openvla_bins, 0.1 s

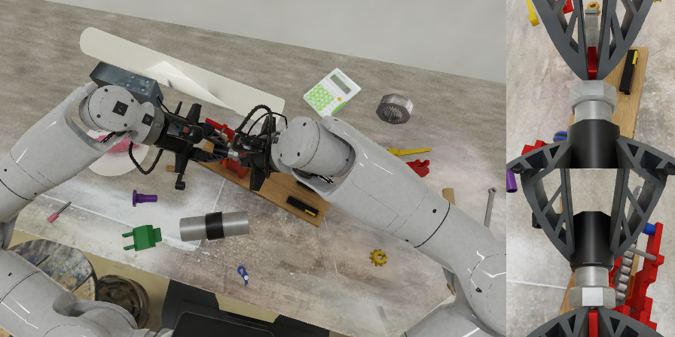R -16 -29 764, -48 0 88, 22 -97 12, 4. L -69 -38 785, 73 25 63, -22 97 -12, 26. Camera 965, 0 -39 -92

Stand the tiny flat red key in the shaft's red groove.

128 127 127 128 128 128 0 128 128 128 128 128 128 0
